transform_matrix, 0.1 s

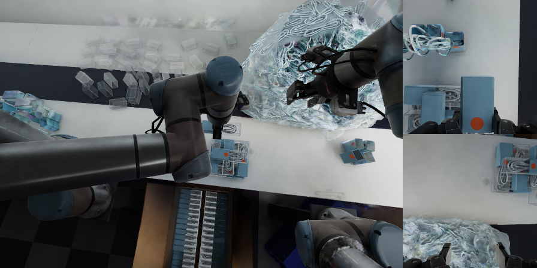R 375 -251 256, 11 14 -98, -1 99 14, 62. L 304 -8 154, 0 1 -100, 100 0 0, 42. Camera 84 -8 754, 30 9 -95, 12 -99 -6
right matrix: -0.994 -0.005 0.112 0.375 0.010 0.990 0.139 -0.251 -0.112 0.139 -0.984 0.256; gripper: 0.062
left matrix: -0.005 1.000 -0.001 0.304 1.000 0.005 0.006 -0.008 0.006 -0.001 -1.000 0.154; gripper: 0.042

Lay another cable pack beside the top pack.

right matrix: -0.994 -0.006 0.113 0.375 0.010 0.990 0.139 -0.251 -0.112 0.139 -0.984 0.256; gripper: 0.063
left matrix: -0.002 1.000 -0.003 0.282 1.000 0.002 0.005 -0.052 0.005 -0.003 -1.000 0.127; gripper: 0.029
